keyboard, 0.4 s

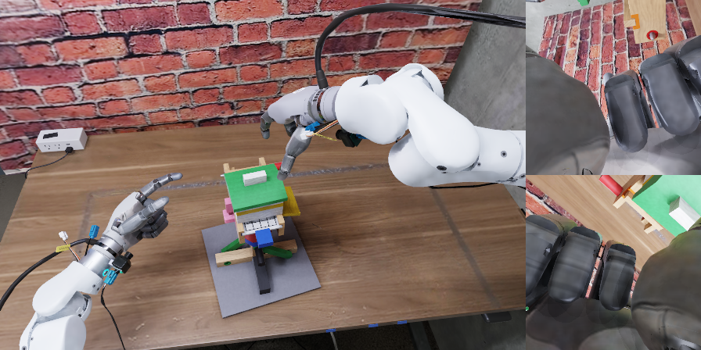R 36 488 464, -1 100 1, 22 1 -97, 91, tips -72 -115 230, -71 -222 230, -26 -147 133, -5 -150 127, 11 -158 120. L -179 591 449, 97 -24 6, 5 44 90, 91, tips -87 118 216, -88 225 215, -34 149 119, -14 153 120, 4 157 115. Camera 873, 0 76 65, 100 0 0

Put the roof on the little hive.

R> d11 r6 w2 z3 L> z3
